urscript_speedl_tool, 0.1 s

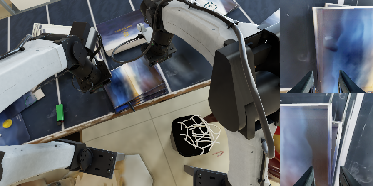R 9 501 319, -16 99 4, 87 12 47, 30. L -172 495 228, 10 99 8, 88 -13 46, 30. Camera 562, -8 93 36, 100 9 0

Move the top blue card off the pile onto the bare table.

speedl(in_tool([-0.001, -0.001, -0.005, 0.00, 0.00, 0.00]), a=5) # right
rq_move(177) # right
speedl(in_tool([0.002, 0.000, -0.003, 0.00, 0.00, 0.00]), a=5) # left
rq_move(178) # left
